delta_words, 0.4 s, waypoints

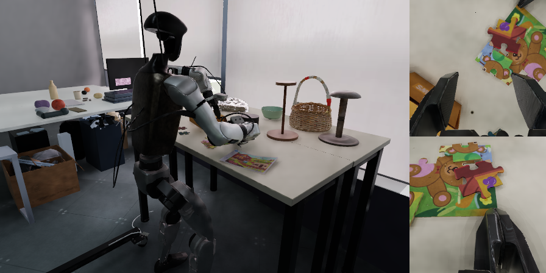R 124 389 1045, -32 54 78, 91 -4 40, 0. L 52 314 1158, 32 93 -17, -43 -2 -90, 58. Camera 400, 0 33 94, 100 0 0

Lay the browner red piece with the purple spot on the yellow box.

R tipaway 0 L right 29 down 45 near 67 tipnear 4 cw 15 tipright 6 open 1
